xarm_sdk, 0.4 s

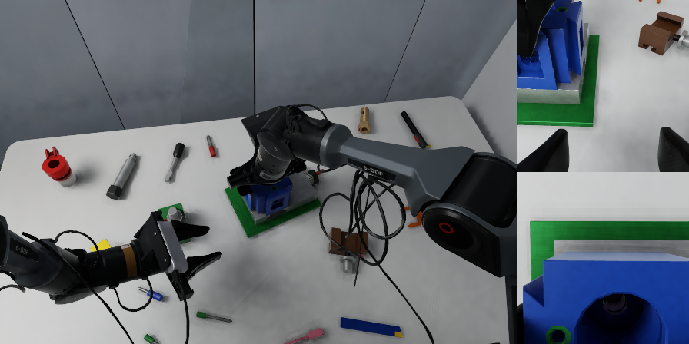R 396 -18 99, 26 7 -96, 30 -95 1, 87. L 269 104 103, 29 -86 -42, -95 -32 2, 52. Camera 10 48 710, 55 -8 -83, -14 -99 0
right.set_servo_cartesian([395.7, -18.2, 98.9, 179.3, -15.9, 17.7])
right.set_gripper_position(741)
left.set_servo_cartesian([269.4, 103.9, 103.5, 177.2, -65.3, -68.6])
left.set_gripper_position(446)

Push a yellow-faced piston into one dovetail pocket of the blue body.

right.set_servo_cartesian([392.3, -20.2, 105.3, 179.5, -15.4, 17.7])
right.set_gripper_position(836)
left.set_servo_cartesian([269.4, 103.9, 103.6, 177.1, -65.3, -68.4])
left.set_gripper_position(441)
